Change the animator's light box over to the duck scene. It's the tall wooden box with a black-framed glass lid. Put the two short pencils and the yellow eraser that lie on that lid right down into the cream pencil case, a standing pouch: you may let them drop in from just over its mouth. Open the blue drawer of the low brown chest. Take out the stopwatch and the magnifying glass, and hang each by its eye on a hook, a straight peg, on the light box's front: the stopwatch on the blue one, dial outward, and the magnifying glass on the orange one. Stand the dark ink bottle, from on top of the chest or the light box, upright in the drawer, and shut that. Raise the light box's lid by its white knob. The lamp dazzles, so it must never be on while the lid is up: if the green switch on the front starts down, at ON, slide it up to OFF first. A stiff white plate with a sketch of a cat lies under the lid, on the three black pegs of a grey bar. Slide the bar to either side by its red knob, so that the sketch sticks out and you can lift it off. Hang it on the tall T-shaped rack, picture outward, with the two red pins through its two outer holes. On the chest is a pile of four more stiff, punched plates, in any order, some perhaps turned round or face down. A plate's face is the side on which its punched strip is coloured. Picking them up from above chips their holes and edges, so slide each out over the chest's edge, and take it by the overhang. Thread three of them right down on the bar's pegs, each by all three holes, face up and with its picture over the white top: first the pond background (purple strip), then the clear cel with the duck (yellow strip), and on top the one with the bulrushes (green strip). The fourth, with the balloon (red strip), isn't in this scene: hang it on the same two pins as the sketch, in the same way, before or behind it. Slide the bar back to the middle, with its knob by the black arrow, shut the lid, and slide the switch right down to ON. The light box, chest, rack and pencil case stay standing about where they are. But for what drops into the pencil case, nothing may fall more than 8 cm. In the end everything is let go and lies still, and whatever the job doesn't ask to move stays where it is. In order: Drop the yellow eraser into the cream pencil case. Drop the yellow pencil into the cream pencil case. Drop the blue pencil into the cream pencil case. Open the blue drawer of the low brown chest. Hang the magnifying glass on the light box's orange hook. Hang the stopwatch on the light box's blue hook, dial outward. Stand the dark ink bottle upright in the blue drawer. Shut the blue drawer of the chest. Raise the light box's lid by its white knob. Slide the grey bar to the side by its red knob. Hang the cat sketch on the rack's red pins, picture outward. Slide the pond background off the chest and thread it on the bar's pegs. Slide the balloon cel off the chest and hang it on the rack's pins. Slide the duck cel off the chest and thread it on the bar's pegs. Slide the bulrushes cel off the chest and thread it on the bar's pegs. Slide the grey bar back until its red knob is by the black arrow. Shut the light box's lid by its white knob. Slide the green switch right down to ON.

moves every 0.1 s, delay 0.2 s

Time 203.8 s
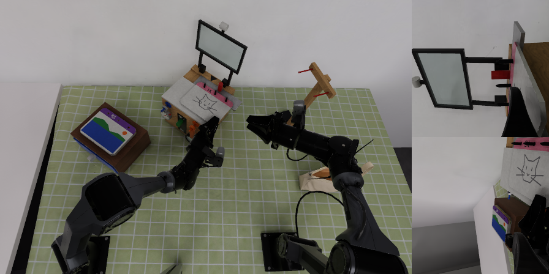C564 R540646332420530552526595486023 L521672347553499585502600500028

L500500500500500500488
hold
hold
hold
hold
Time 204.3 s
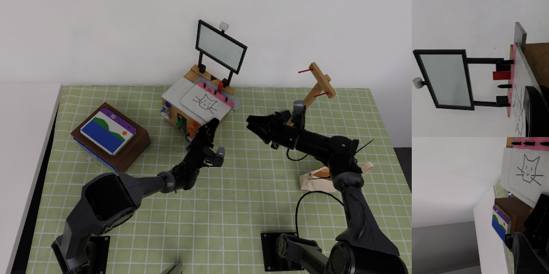C564 R540646332420530552526595486023 L521671347553499585501600501003

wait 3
L499491500
L499481500
L499473500
L499466500
L499460500503499499497
L499456500504499499497
L501456492504505493497
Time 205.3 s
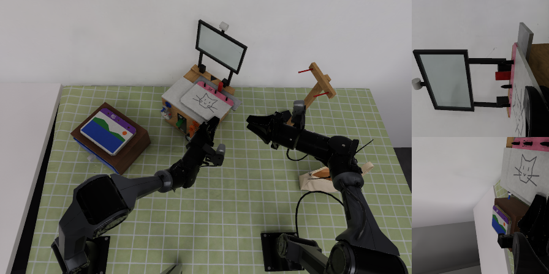C564 R540646332420530552526595486023 L521666347553503585501600496004

L504456485504511488497
L506463478503515485497
L508471474502518485497
L507478474500517487497
L505479476500515488497
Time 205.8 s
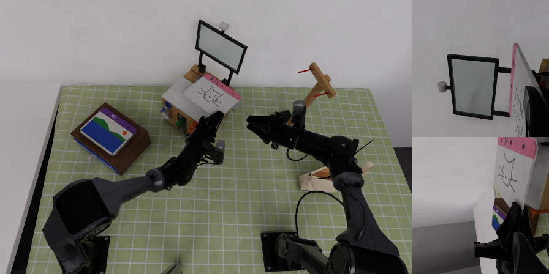C564 R540646332420530552526595486023 L523655342564495576513599495004

L503480480501512490497
L502481483501510492497
L501482486502508493497
L500483488502506494497
L499484491502504495497
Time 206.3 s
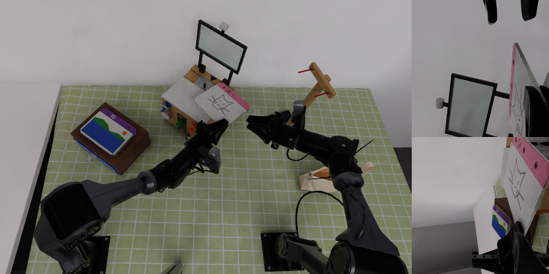C564 R540646332420530552526595486023 L526653335576492565522597487004

L498484493503503495497
L498485495503502495497
L498485495503502496497
L498485496504501496497
L497485497504501497497
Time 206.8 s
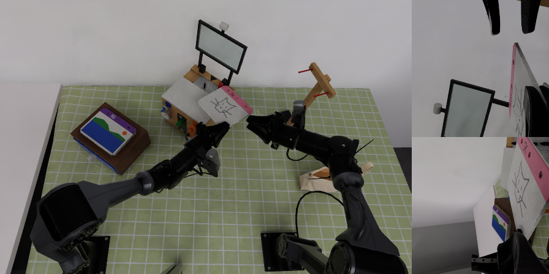C564 R540646332420530552526595486023 L526652333578491562524596483004

L497486498504500497497
L497486497504500497497
L498486497504500497497
L498486497504500497497
L498486497504500497497
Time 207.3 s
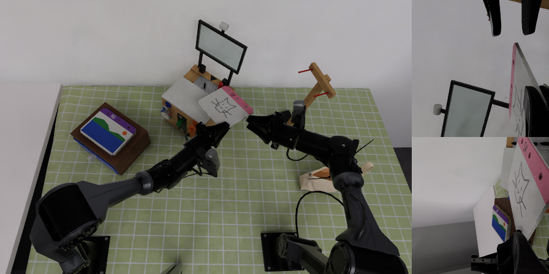C564 R540646332420530552526595486023 L526652332579491561524596483004

L498486497504500497497
L498486497504500497497
L498488498504500497497
L499492499503500498497
L500497499
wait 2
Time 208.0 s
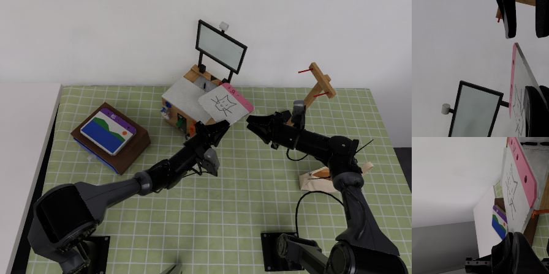C564 R540646332420530552526595486023 L526649332578487561527595486004

hold
R493502505500500500510
R487504511500500500510
R485505514501501500505
R487503516
R490501515502502499500
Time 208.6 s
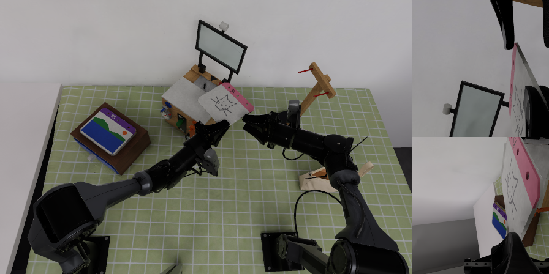C564 R536648333419530550526595486032 L526649332578486561527595487004

R492500513
R495498512
R496497510502502500500
R498497509502502500500
R499496508
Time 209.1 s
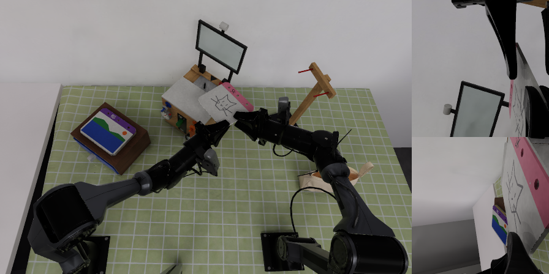C564 R531649336419530550526595485032 L526649332578486561527595487004

R500496507
R500496506
R501496506
R501496505
R502496505
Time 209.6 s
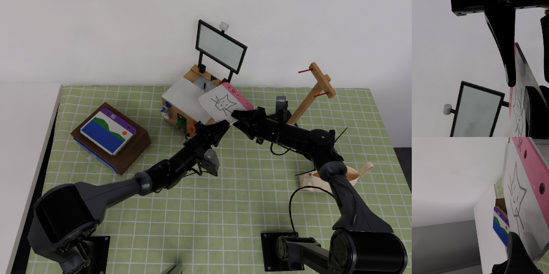C564 R530650338419530550526596485032 L526649332578486561527595487004

R502496505
R502496505
R502496505
R502495505
R502496503
R501498502
R501498501
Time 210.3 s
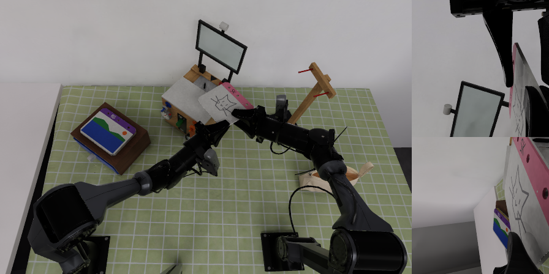C564 R530649339419529551526596486032 L526649332578486561527595487004

R501498501
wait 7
R500500500500500500467
R500500500500500500467
R500500500500500500482
hold
hold
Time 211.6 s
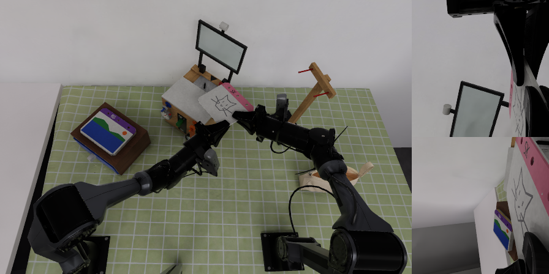C564 R530649339420529552526596487004 L526649332578486561527596487004

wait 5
L500499500500500500521
L500499500500500500521
L500500500500500500514
hold
hold
hold
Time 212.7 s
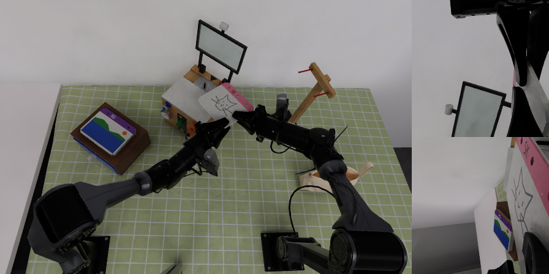C564 R530649339420529552526596487004 L525648332578485561527595488023

L500502500
L493504495
L486505489
L483506487
L483506488
L486505490
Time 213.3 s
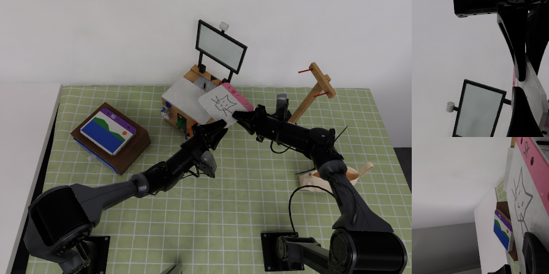C564 R530649339420529552526596487004 L523648330578485561527596488023

L488505491
R514499498509502492496 L491504493
R528497496517504484496 L492504495
R545497497526506474496 L494504496
R555497499531507467496 L496504497
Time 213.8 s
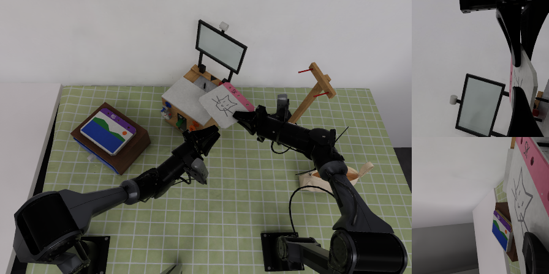C564 R533648338422530555532595493004 L518649326578485560527596489023

R558502503532506462496 L497504498
R558506507532505459496 L497504498
R554510511528504458496 L497504499
R551512512524503458496 L498503499
R545511512519503462496 L499503499
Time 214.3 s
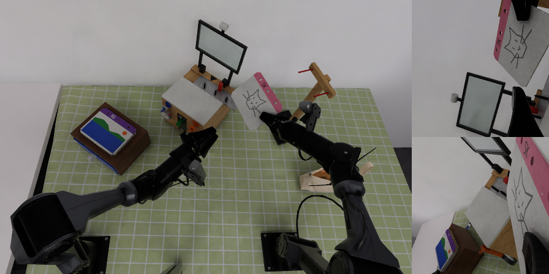C564 R556650340443536574573563527004 L516649325578485560527596489023

R540511510515503465496 L499503500
R534511508511503470496 L499504500
R531511507508503474496 L499504500
R529507506505503480496 L499504500
R528504506503503485496 L499504500
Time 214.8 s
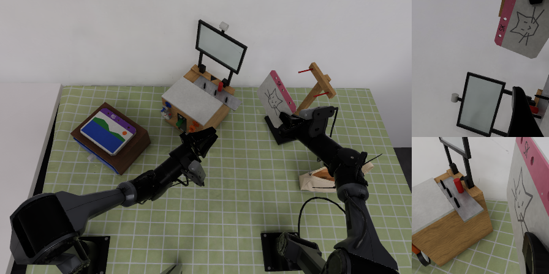C564 R570654344462541583593514535004 L516649325578485560527596489023

R525500506501502491496 L499504500
R522496506501501495496 L499503500
R517494505 L499502500
R511494504
R507495503
